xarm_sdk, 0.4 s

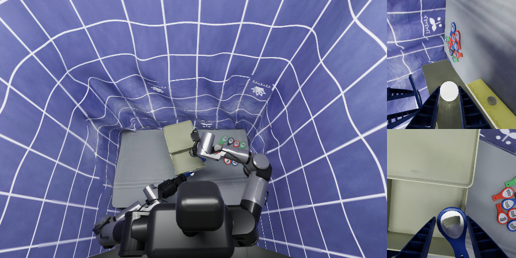R 418 -54 246, 25 11 -96, 42 -91 0, 49. L 301 -8 176, 52 -76 -38, -10 39 -92, 27. Camera 15 3 1351, 46 -3 -89, -2 -100 2
right.set_servo_cartesian([417.5, -53.9, 245.5, 179.9, -15.8, 24.7])
right.set_gripper_position(415)
left.set_servo_cartesian([301.3, -8.2, 176.4, -112.6, 7.0, -148.6])
left.set_gripper_position(229)

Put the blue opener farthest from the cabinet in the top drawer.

right.set_servo_cartesian([411.5, -11.1, 222.3, 179.8, -15.8, 28.5])
right.set_gripper_position(58)
left.set_servo_cartesian([301.5, -8.5, 176.5, -112.6, 7.1, -148.6])
left.set_gripper_position(0)
